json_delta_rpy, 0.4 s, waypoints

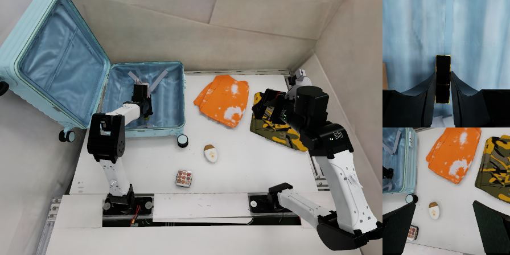R 254 -229 349, 86 19 -47, 5 -95 -30, 95. L 470 270 47, 67 6 -74, 5 -100 -4, 22. Camera -169 32 941, 51 0 -86, -1 -100 -1

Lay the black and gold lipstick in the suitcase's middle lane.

{"right": {"position": {"x": 0.0, "y": 0.0, "z": 0.1}}, "left": {"position": {"x": -0.6, "y": -6.2, "z": -8.2}, "rotation": {"roll": -1.7, "pitch": -0.5, "yaw": -2.4}, "grip": 0.06}}
